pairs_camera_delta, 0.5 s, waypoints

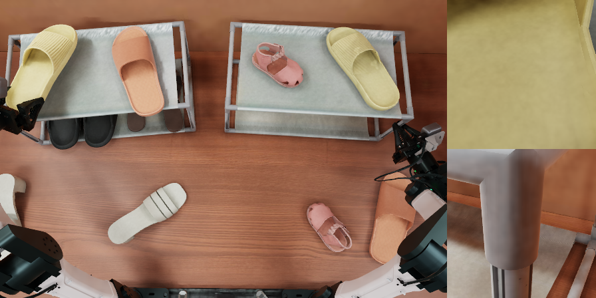R 480 -62 895, -36 -85 38, 93 -35 11, 12. L -478 -127 781, 32 -65 69, 93 34 -12, 80. Camera 969, 0 -28 -96

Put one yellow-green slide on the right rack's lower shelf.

R: position x=+0 y=-1 z=+0 rotation rx=-0.7 ry=+0.0 rz=-0.3 grip=-12 | L: position x=-3 y=-1 z=-3 rotation rx=+0.5 ry=-0.6 rz=+0.6 grip=-16
